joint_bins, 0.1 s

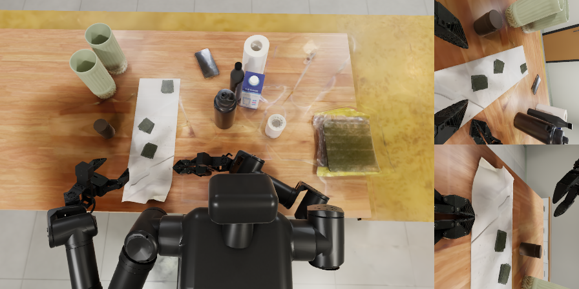R joints -20 -16 62 -99 -8 22 31, 277 237 10, 1 91 -41, 100 -1 1, 0. L joints 56 22 61 -138 33 37 -48, 269 435 139, 74 -31 -60, -38 -93 2, 95. Camera 6 41 1210, 30 1 -95, 2 -100 -1

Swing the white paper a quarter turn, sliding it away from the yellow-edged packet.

127 128 127 123 127 133 128 0 128 135 127 127 127 130 128 148
